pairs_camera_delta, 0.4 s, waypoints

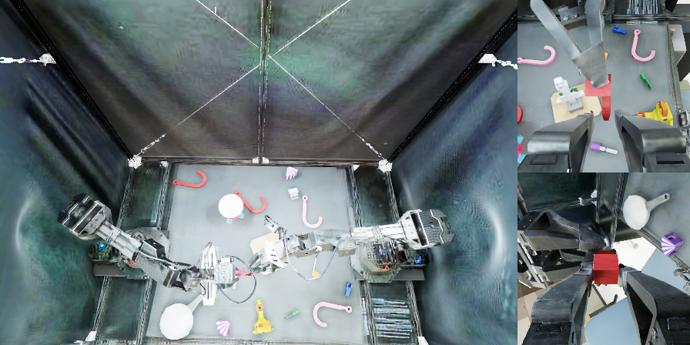R -29 292 863, -84 45 31, 48 33 81, 23. L -69 304 871, 69 24 68, 5 93 -37, 18. Camera 1240, 1 -44 -90

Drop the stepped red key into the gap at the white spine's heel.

R: position x=-2 y=+5 z=+8 rotation rx=+4.3 ry=+0.5 rz=-3.4 grip=-23 | L: position x=-41 y=-29 z=-3 rotation rx=+0.5 ry=-4.3 rz=+1.6
